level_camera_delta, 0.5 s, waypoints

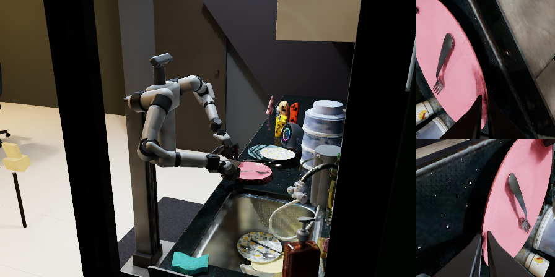R 145 799 1635, 45 70 55, 44 -71 55, 6. L 150 802 1810, 38 74 -56, -41 68 61, 6. Base. Camera 827, 0 34 94, 100 0 0

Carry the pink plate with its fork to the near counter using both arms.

R497508498500500501521 L502505504502498501521 B500500500
